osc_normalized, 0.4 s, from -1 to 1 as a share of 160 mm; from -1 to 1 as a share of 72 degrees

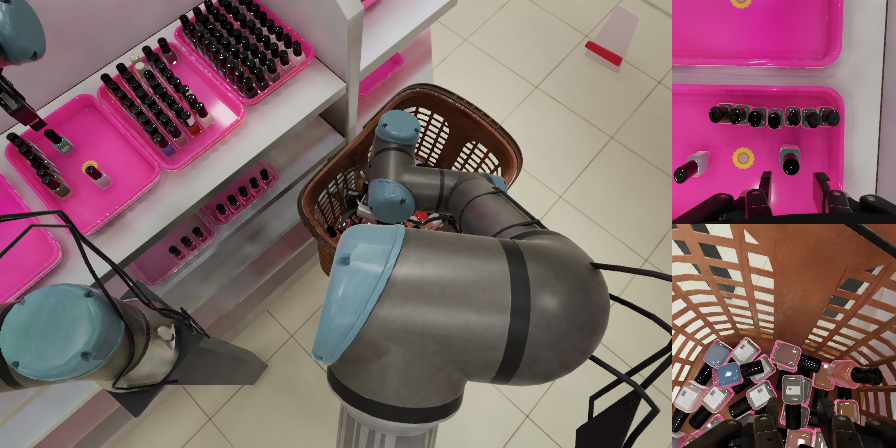R 472 147 -188, -26 -5 -96, -20 98 1, 37. L 182 690 115, -1 0 -100, 14 99 0, 38. Camera 154 -4 750, 28 22 -94, 60 -80 -1

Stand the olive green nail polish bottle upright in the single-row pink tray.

[-0.075, -0.013, -0.295, 0.000, 0.000, 0.000, 0.15, 0.000, 0.000, 0.000, 0.000, 0.000, 0.000, 0.13]
